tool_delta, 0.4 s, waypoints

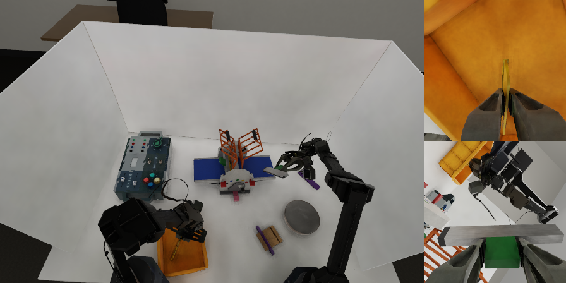R 291 739 458, -85 12 -51, 27 -73 -63, 32. L -95 928 246, -31 95 -3, 91 29 -29, 2. Camera 980, 2 78 62, 100 -3 0

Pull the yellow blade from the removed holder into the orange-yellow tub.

R500500500500500500468 L500500500500500500522
